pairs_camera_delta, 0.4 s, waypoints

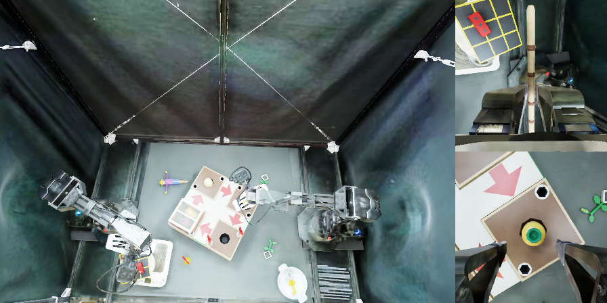R 79 208 1114, -16 21 96, 87 -43 24, 55. L -359 324 922, -53 34 77, -84 -27 -46, 6. Camera 1244, 3 -43 -90

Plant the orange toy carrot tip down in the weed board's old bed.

R: position x=+0 y=-1 z=+8 rotation rx=-0.1 ry=+1.1 rz=+1.0 grip=+1 | L: position x=+0 y=+0 z=+0 rotation rx=-0.1 ry=+0.1 rz=-0.1 grip=-6
